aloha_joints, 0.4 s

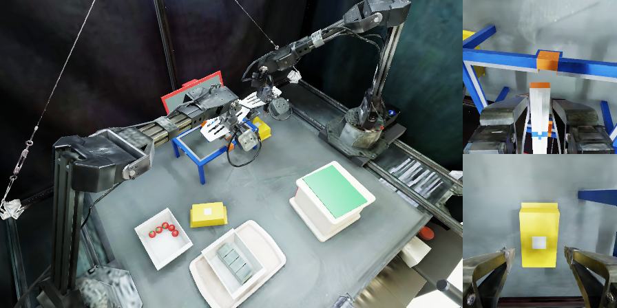R joints -48 10 25 1 54 -137, 264 -228 61, 0 0 -100, 2 100 0, 63. L joints 18 32 -19 18 62 94, 224 -43 132, 34 -17 -92, -7 98 -21, 19. Camera -246 265 681, 53 -38 -76, -59 -81 0
[0.308, 0.552, -0.327, 0.311, 1.084, 1.649, 0.31, -0.836, 0.171, 0.442, 0.016, 0.949, -2.383, 1.00]

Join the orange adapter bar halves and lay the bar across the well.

[0.308, 0.562, -0.328, 0.308, 1.088, 1.647, 0.00, -0.836, 0.170, 0.442, 0.016, 0.950, -2.383, 1.00]
